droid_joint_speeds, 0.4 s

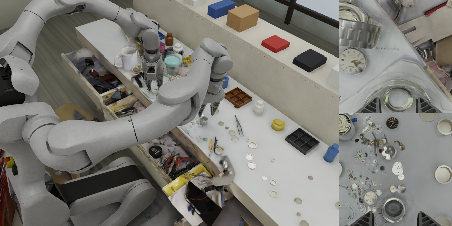R joints 26 -20 -100 -62 41 -60 59, 633 -70 69, 9 19 -98, 92 -39 1, 47. L joints -48 31 143 -85 -23 0 -58, 578 245 23, 9 11 -99, -79 62 0, 39. Camera -51 -752 999, 42 58 -70, 81 -59 0

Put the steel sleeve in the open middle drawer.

[-0.16, 0.09, 0.01, 0.15, 0.00, 0.09, -0.11, 0.60, -0.08, 0.01, -0.02, -0.01, -0.03, -0.04, -0.08, 0.69]
